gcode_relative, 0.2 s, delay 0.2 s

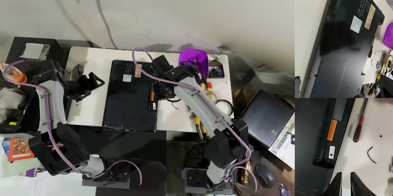R 341 -3 249, 13 7 -99, 28 -96 -3, 10. L 345 296 272, 36 -50 -79, 30 -74 61, 90. Camera 56 58 1003, 33 1 -94, 6 -100 1

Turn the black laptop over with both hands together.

T1 G91 G1 X-5.7 Y10.9 Z-8.7 A-0.6 B0.2 C0.4 S0.0
T2 G91 G1 X0.9 Y1.5 Z-4.2 A-1.9 B0.3 C1.0 S89.6
